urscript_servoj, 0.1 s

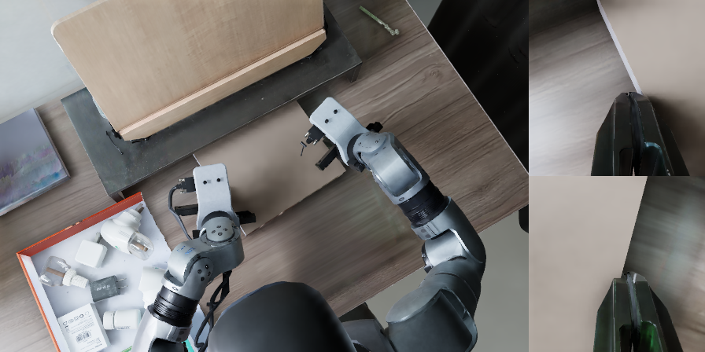R joints -29 -38 2 -7 20 69 24, 310 -224 21, 53 15 -83, 32 -95 3, 0. L joints -48 16 -41 1 -72 50 60, 317 -8 24, 63 -15 -76, -31 -95 -7, 0. Camera 90 13 975, 22 -11 -97, -46 -89 0
servoj([-0.4976, -0.6596, 0.0321, -0.1170, 0.3464, 1.2056, 0.4180]) # right
rq_move(255) # right
servoj([-0.8416, 0.2835, -0.7203, 0.0137, -1.2492, 0.8778, 1.0413]) # left
rq_move(255) # left

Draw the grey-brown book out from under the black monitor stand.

servoj([-0.4150, -0.6760, -0.0111, -0.1851, 0.3730, 1.2077, 0.4378]) # right
servoj([-0.8198, 0.2805, -0.7714, -0.0452, -1.2594, 0.8946, 0.9832]) # left
